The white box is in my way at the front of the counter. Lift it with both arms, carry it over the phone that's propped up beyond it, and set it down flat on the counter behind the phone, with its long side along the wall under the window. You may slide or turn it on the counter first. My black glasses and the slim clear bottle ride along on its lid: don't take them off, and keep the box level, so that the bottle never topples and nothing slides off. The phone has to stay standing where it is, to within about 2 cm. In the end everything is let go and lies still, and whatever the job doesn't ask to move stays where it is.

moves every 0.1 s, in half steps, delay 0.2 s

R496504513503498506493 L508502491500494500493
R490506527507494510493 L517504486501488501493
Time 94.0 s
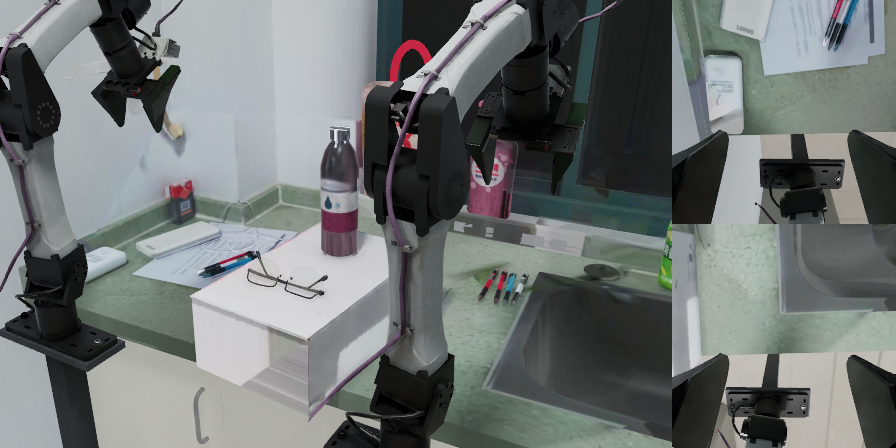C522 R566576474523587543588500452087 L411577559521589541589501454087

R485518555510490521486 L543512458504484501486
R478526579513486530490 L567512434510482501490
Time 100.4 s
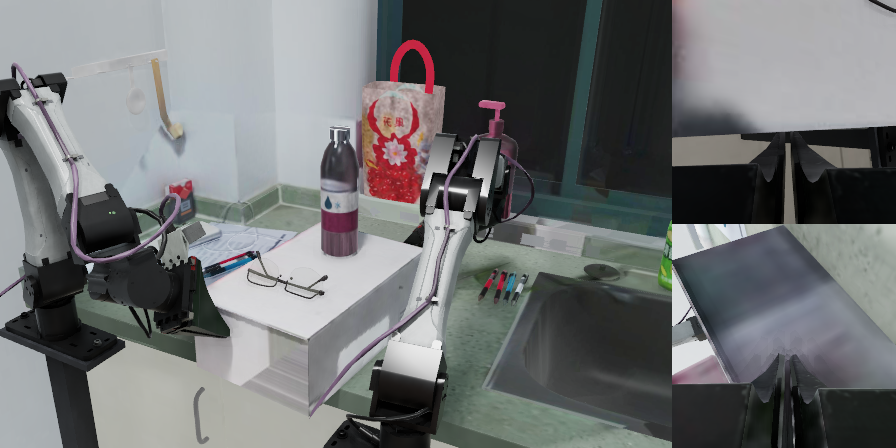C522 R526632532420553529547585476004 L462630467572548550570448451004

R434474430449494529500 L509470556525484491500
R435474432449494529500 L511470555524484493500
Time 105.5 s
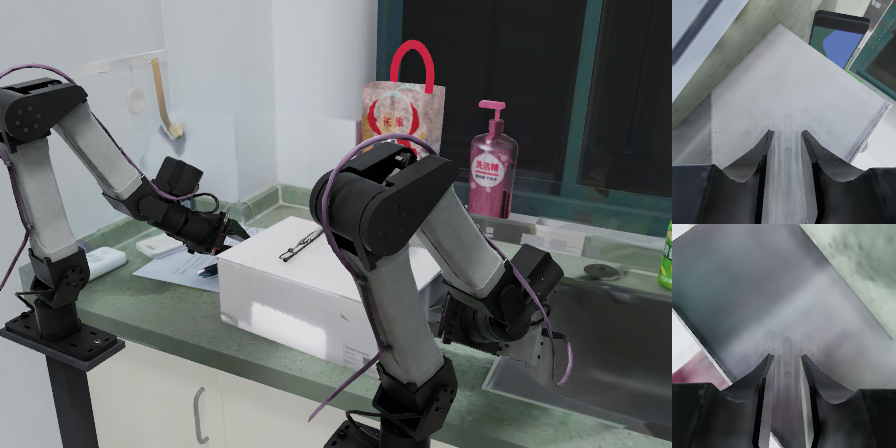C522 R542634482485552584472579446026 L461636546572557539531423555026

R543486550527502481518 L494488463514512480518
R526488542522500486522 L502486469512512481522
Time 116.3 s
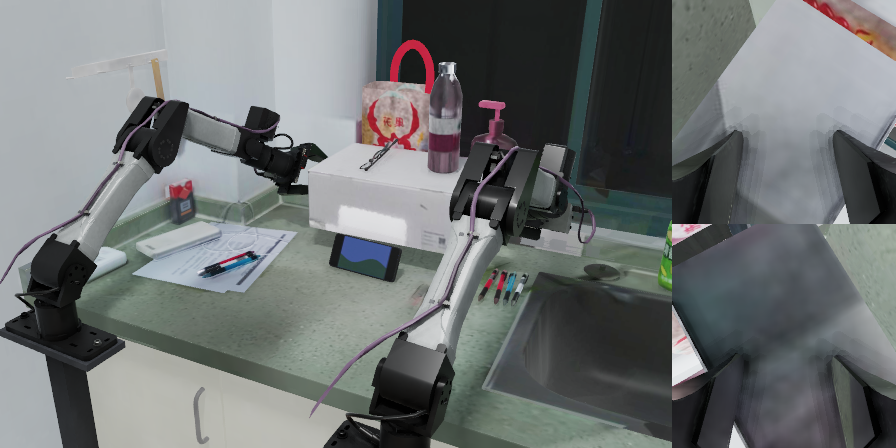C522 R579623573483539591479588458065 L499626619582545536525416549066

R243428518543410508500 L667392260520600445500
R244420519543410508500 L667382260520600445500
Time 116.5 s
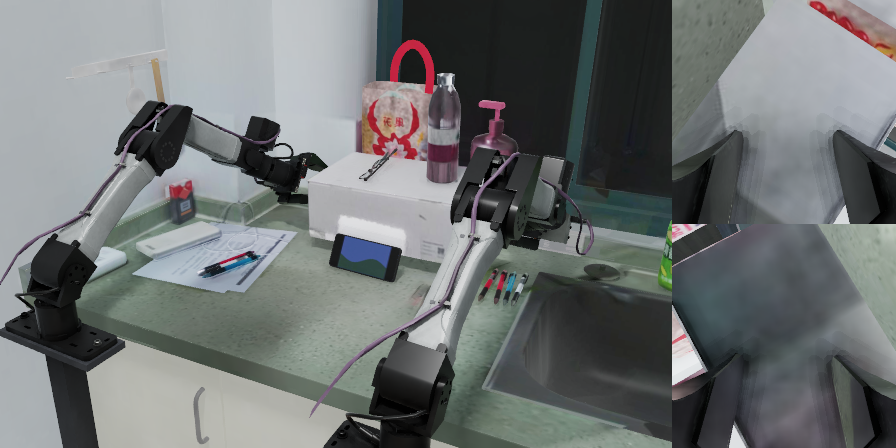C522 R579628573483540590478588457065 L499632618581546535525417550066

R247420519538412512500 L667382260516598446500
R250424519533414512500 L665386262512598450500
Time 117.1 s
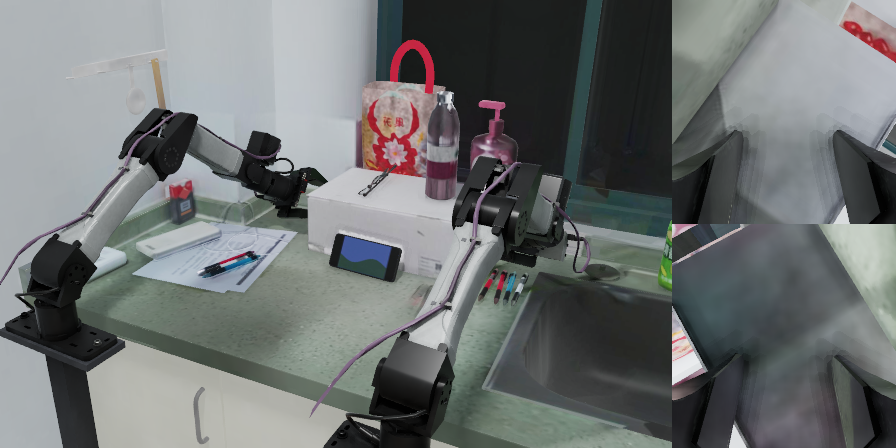C522 R578635573482541589477587456065 L499638618581547535526418551066

R386490517509464506500 L599468370500554477500
R383488517509464506500 L601468367500556477500
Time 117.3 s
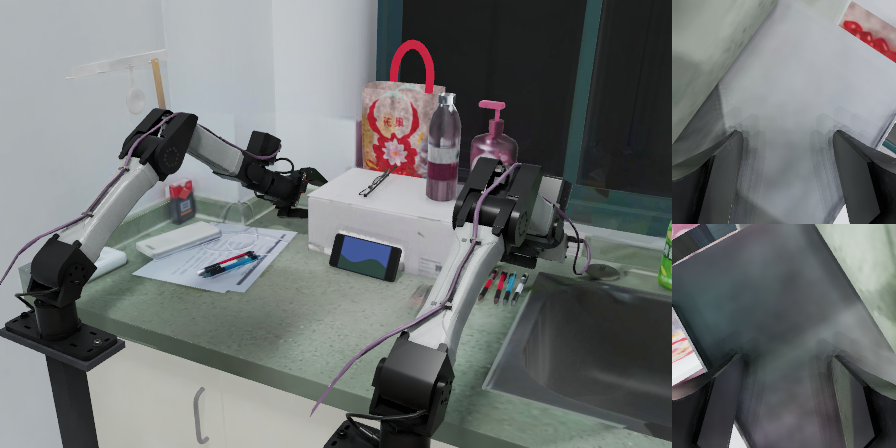C522 R578636572482541589477586455065 L499638618581547535526418551066

R381488519509464506500 L601468367500556477500
R381488519509464506500 L601468367500556477500
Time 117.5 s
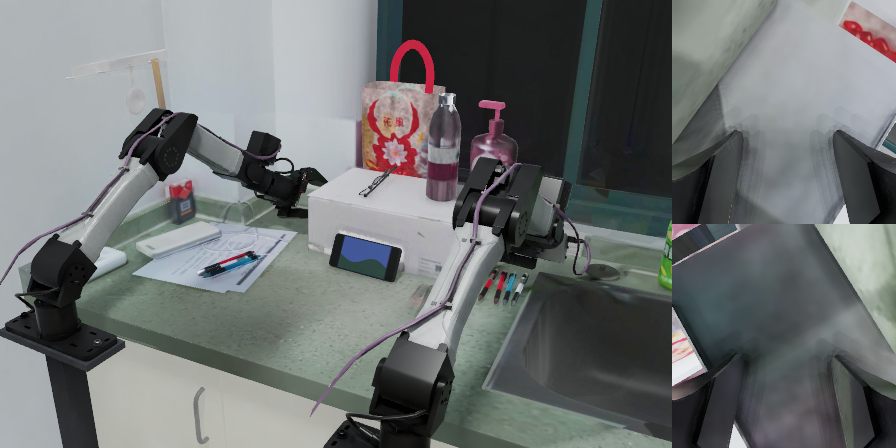C522 R579636572482541589477586455065 L498638618581547535526418551066

R381488519509462506500 L601468367498556476500
R381488519509462506500 L601468367498556476500
R383488517509462506500 L601468367498556476500
R381488519509462506500 L601468367500556477500
R420494514507474501500 L582476396500546480500
R456502510504486499500 L560484424501534484500
R490504504501496496500 L542488449503526486500
R523508500500506492500 L522492474503518489500
R541504495500508492500 L510486484504516490500
R558502489498510490500 L496480493506514491500
R561474481501510490500 L487454493508516489500
R562446474504508487500 L477428492510516487500
R552420458506506489500 L469404475513518487500
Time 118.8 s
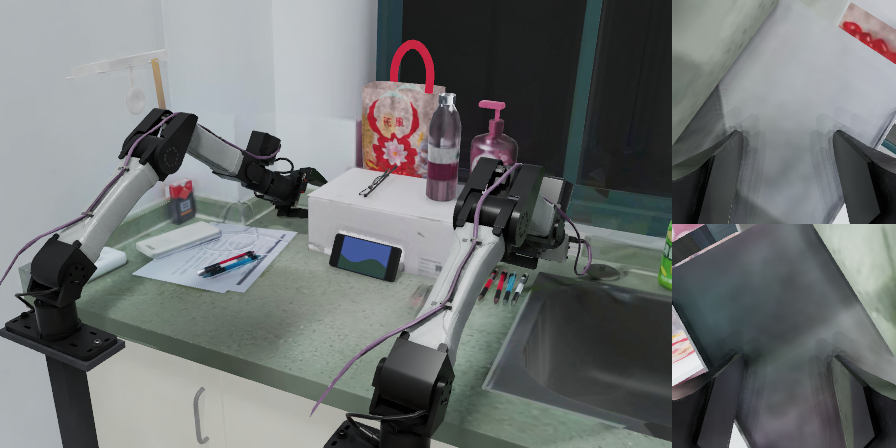C522 R580636572483541589477587455065 L498638618581547535526418551066

R533394446506504489500 L457380464513516487500
R506366425508502489506 L450348446517516486506
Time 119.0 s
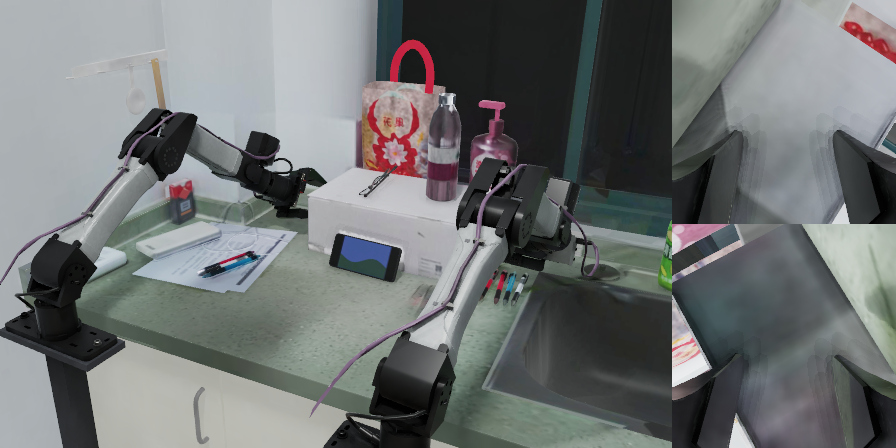C522 R584636570485542589477586455065 L497639617581548533526419553066

R490350412510500487506 L447330431521514484506
R480358403510500487512 L441340415521514484512
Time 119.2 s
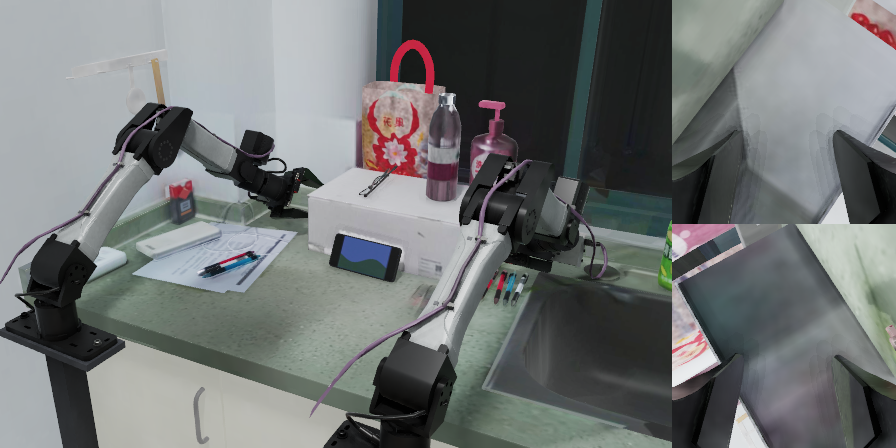C522 R584631564485543589476586455067 L493634614581548533527420553067

R480376397510500487509 L439360407521514484509
R480406400507502490513 L445386413520514486513
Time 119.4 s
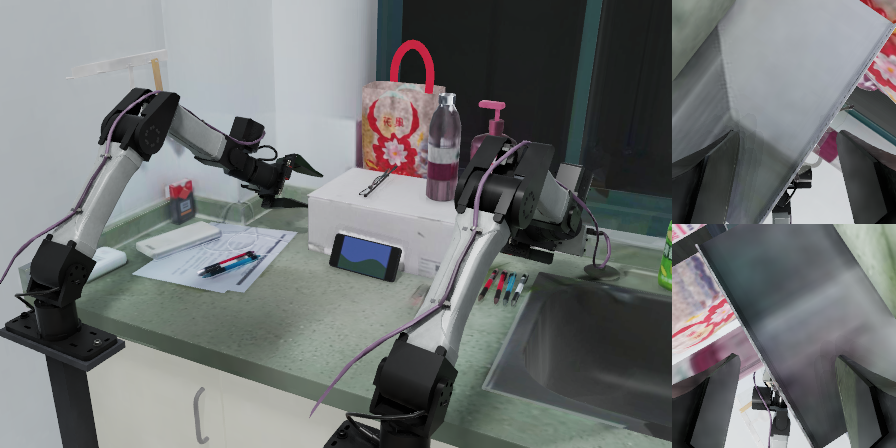C522 R581621557485542590477587456073 L488624607581548533526419552074

R483428405506502491508 L448404421520514486508
R491444429506502491505 L464420442520514486505
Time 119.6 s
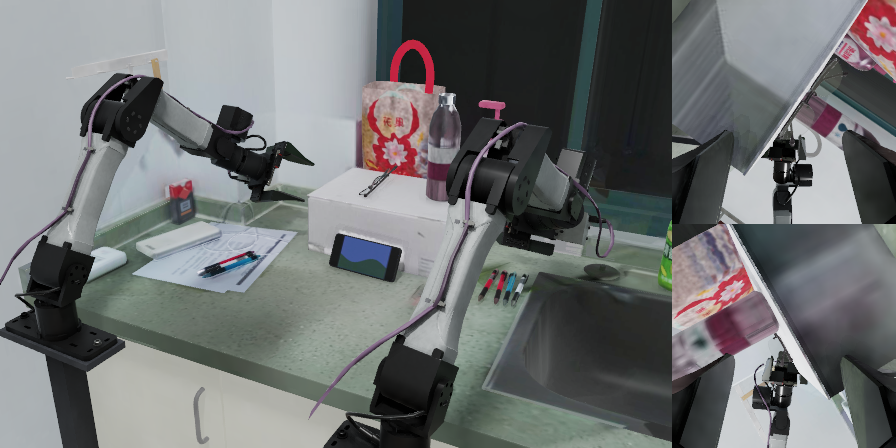C522 R578615549486541590478587456081 L483618600582547533526419552082

R498450448504502490500 L473428457518514487500
R507456470506502489500 L487434476521514487500
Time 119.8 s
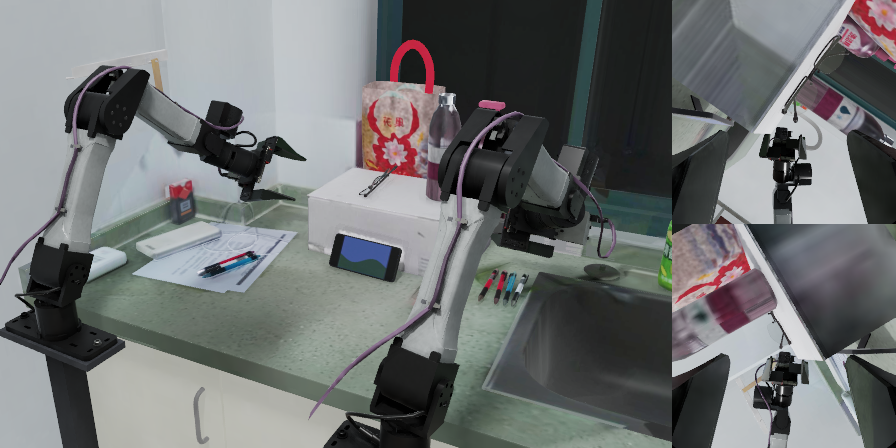C522 R576613543485542590477587456085 L479615594582547533526419553086

R508462480504502490500 L491440486520512488500
R510468484504502493500 L496444490518512487500
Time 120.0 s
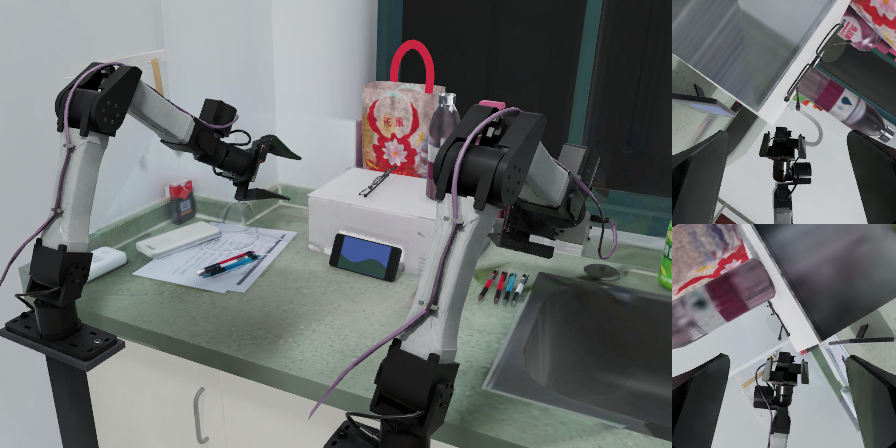C522 R575612541486541590478587457085 L478614593582547533526419552086

R511468486504504493500 L496446493518512487500
R511468486504504493500 L497444492518512487500
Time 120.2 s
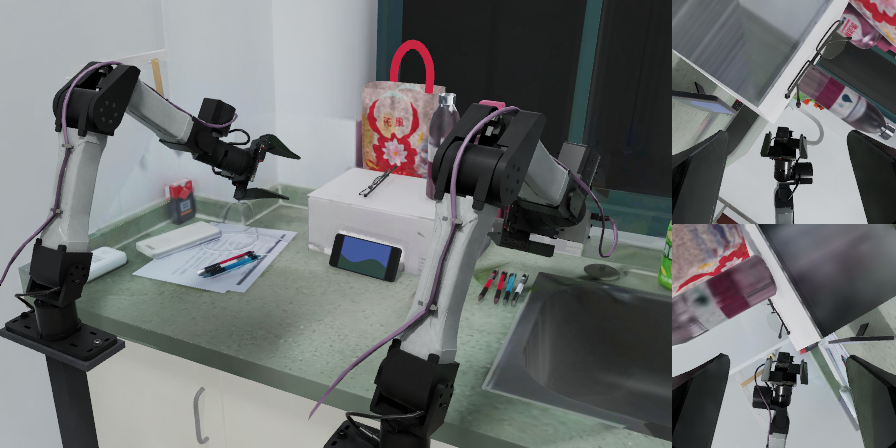C522 R575612541486541590478587457085 L478614593582547533526419552086

R513466487506504491500 L496444493518512487500
R514462489506504491500 L496444493518512487500
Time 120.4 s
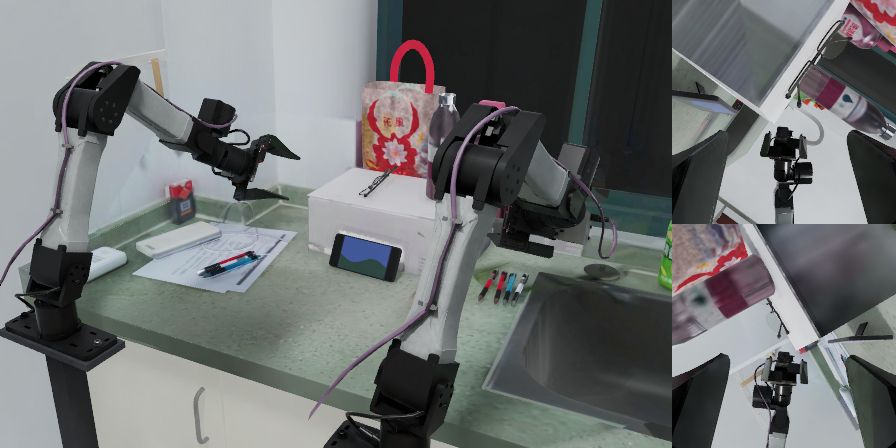C522 R575612540485542590478587456085 L478614592582547533526419552086

R513462490506504491500 L496444493518512487500
R514460489507504490500 L496444493518512487500
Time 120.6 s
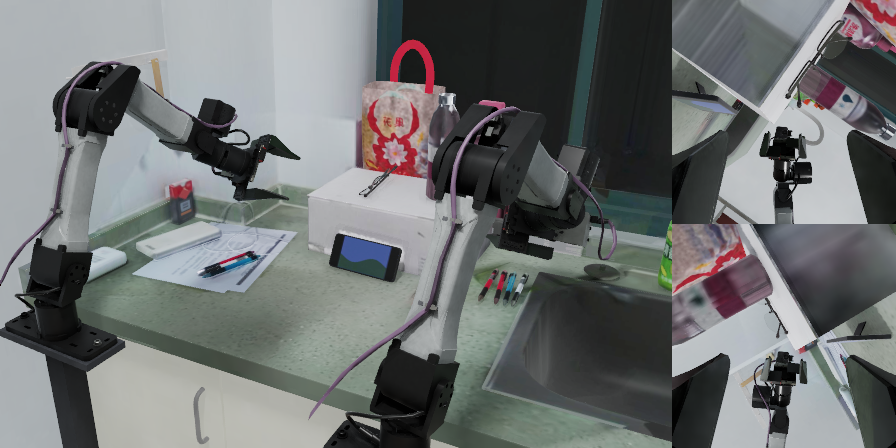C522 R575613540485542590477587456085 L478614592582547533526419552086

R514460489506504491500 L496444493518512487500
R514460489507504490500 L498448493517512488500
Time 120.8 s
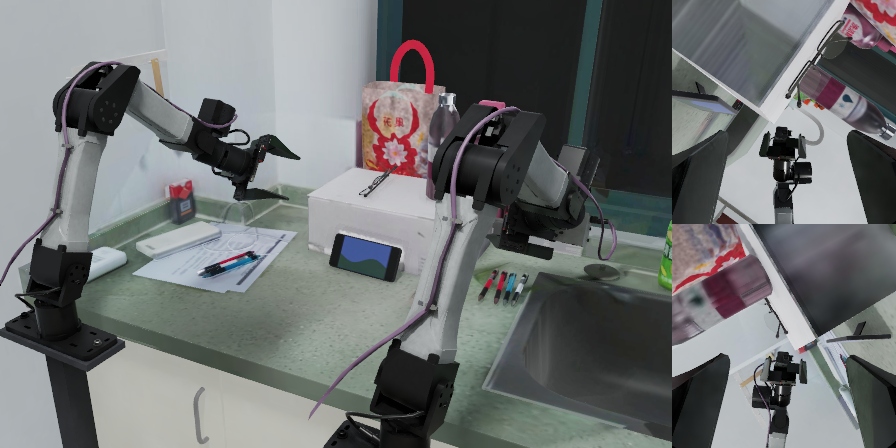C522 R575613540485542590477587456085 L478614592582547533526418551086

R514460491507504490500 L501460493513510490500
R515460490507504490500 L504482493506506494500
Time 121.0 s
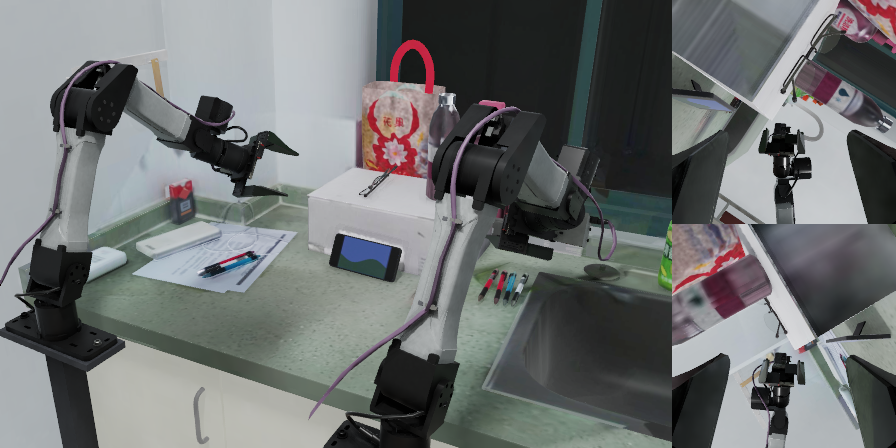C522 R575613540485542590477587456085 L477610592584543533525415547086

R515458490507504490500 L503494494
R515458490507504490500 L501498496
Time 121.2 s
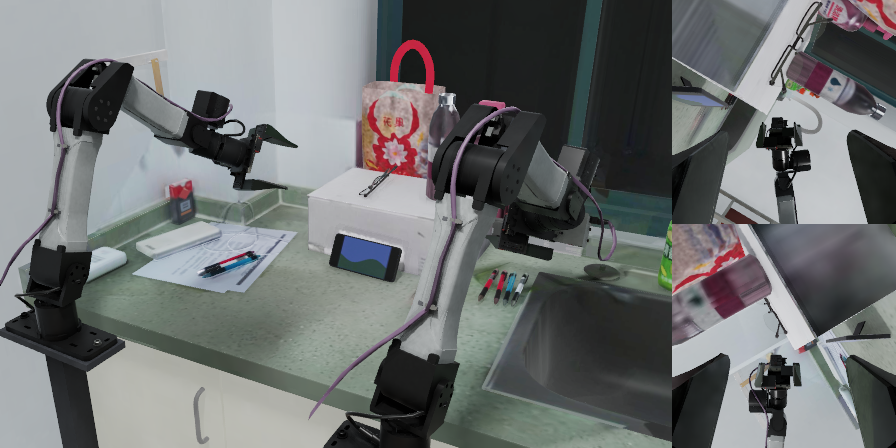C522 R575613540485542590477587456085 L478607592585540533524414544086

R515458490507504490500 L501500496
R514458491507504490500 L501498496
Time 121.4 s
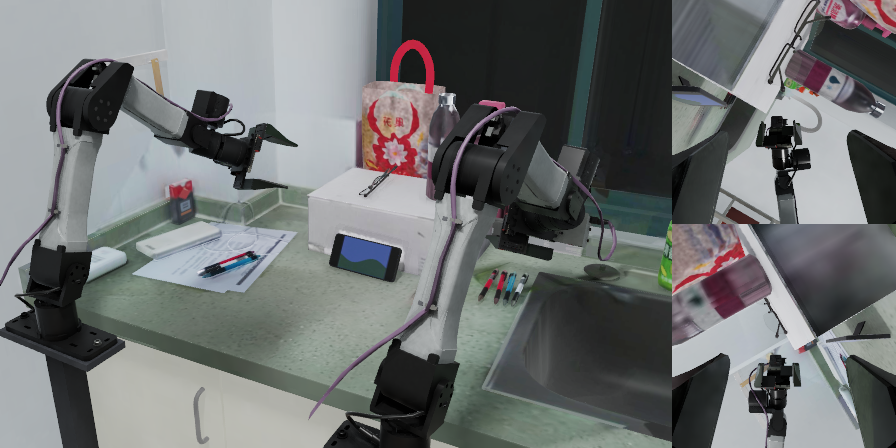C522 R575613540485542590477587456085 L478607592585540533524414544086

R515458490507504490500 L501498496
R514464491506504491500 L501498496
R511474494504502493500 L501498496
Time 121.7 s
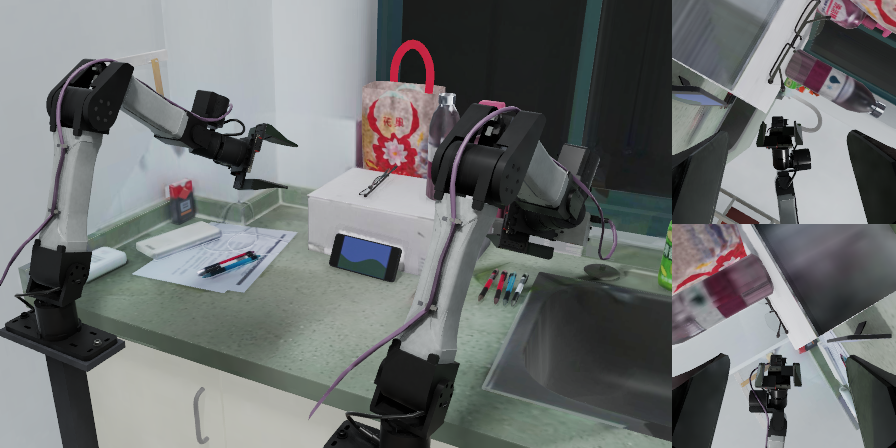C522 R575611540486541590478587457085 L478607592585540533524414544086

R511480494503502494500 L501498496
R511480494503502494500 L501498496
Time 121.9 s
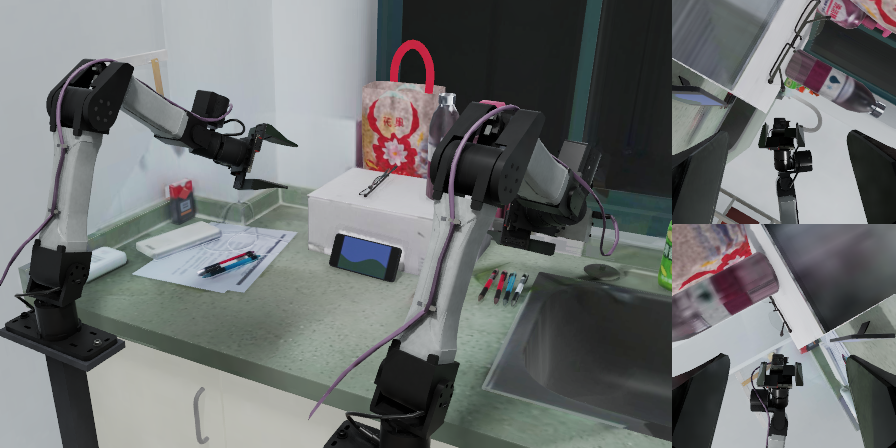C522 R575610540486541590478588457085 L478607592585540533524414544086

R511480494503502494500 L501498496
R511480494503502494500
R510480496503502494500
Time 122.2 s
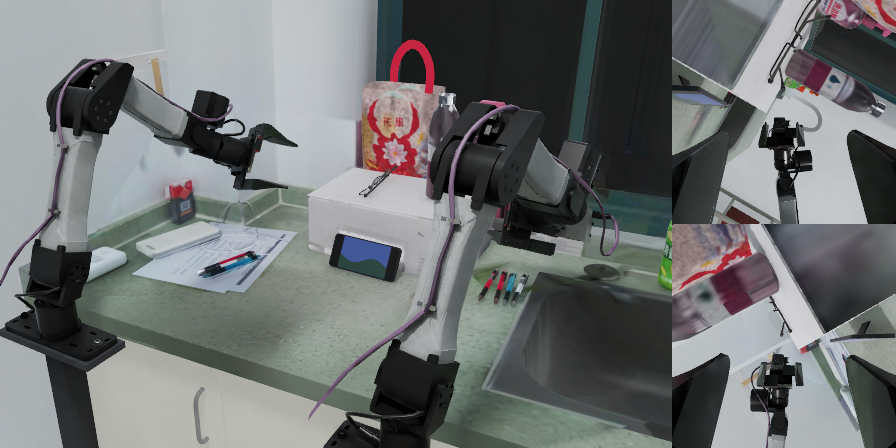C522 R575610540486541590478588457085 L478607592586540532524414544086

R507480496503502494500
R506482497
